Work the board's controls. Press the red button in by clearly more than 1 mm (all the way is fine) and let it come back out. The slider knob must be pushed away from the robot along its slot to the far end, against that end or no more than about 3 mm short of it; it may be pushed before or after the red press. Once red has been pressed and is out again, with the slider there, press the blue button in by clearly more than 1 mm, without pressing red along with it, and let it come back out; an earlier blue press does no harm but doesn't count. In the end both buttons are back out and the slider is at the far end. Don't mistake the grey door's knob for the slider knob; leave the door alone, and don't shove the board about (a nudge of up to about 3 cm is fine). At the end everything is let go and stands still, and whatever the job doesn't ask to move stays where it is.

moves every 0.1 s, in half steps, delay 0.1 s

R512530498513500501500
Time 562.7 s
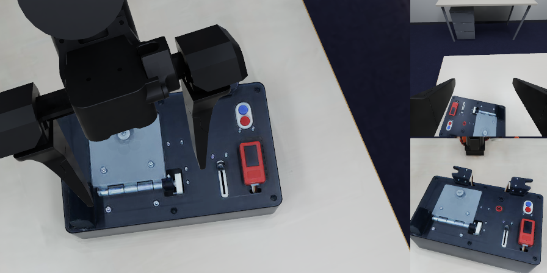C578 R489628271526563426405500468086

R540606503545502501500
R569692521582506505500
R576740558605514516500
R560730593604520531500
R534680604587518537500
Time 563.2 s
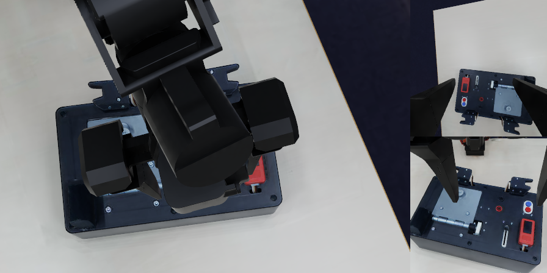C578 R503671283512597480402508480086

R512608578553512528500
R502542533521506513500
R500508506
hold
hold
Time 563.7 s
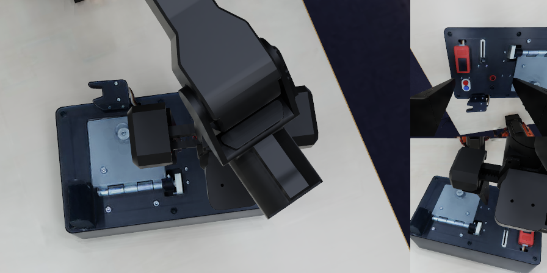C578 R504684293499600503401499487086

hold
R500510500500500500460
R499518502500500500460
R499526502500500500460
R498528499500500500460
R498518499500500500471
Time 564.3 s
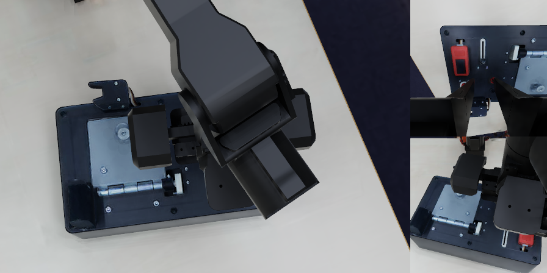C578 R504689293499600502401499487017

R501516496500500500483
R502520494
R501520492
R499516491
R502510484
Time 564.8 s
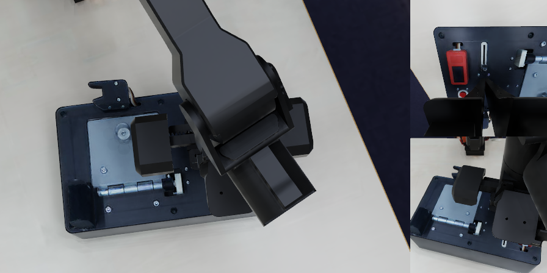C578 R504693292499600502401500487000

R503504475
R505500472
R505500472
R503500471
R504500469
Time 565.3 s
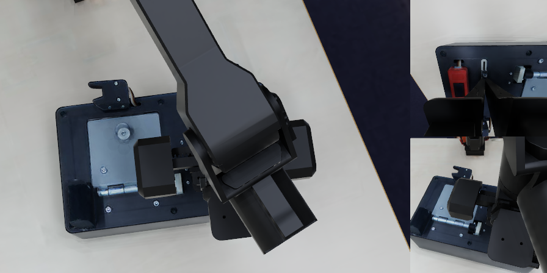C578 R505693286499600503401500487000

R504498478
R501500487
R499494502
R499490508
R500486517
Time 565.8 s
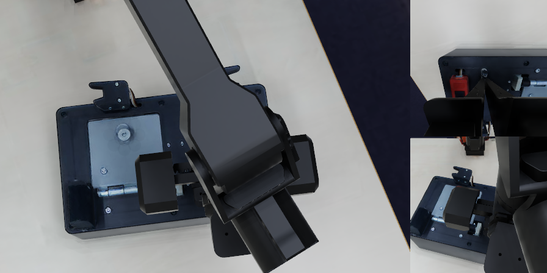C578 R505693283499600503401500487000

R500484522
R500484526
R500484526
R500486522
R502484522
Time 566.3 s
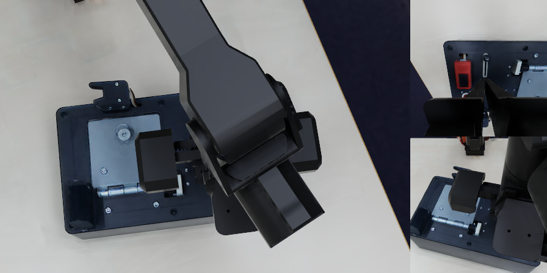C578 R506688288499600502401500487000

R503484525
R503484525
R501490518
R501496507
R499500502
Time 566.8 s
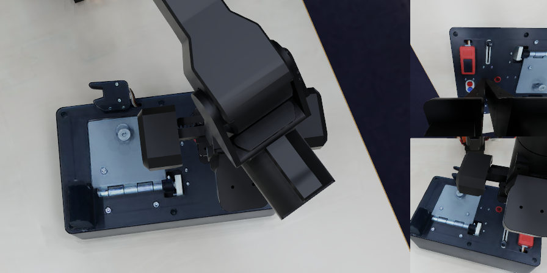C578 R507685293499600502401500487000

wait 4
R505504509
R512510518
R516512524
R515512521
R514514519
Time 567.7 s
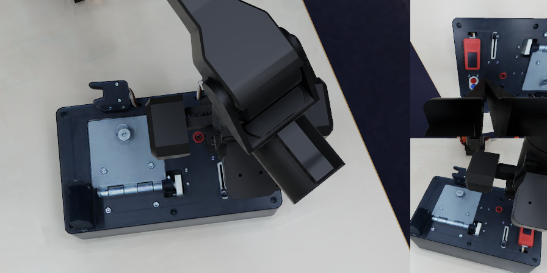C578 R509687297499600502401499487000

R515516517
R514518519
R510512513
R508514507
R506518507500502500500
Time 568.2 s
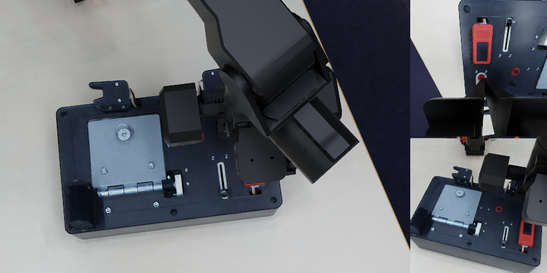C578 R511691300499600502401499487000

R505520504
R504518501
R500516500
R500510500
R500498500
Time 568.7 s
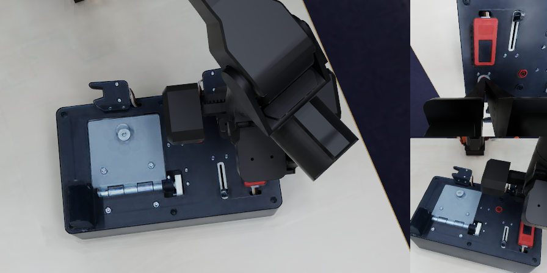C578 R512694301499600502401499488000

R497490501
R499486508
R499486514
R499496519
R499504519
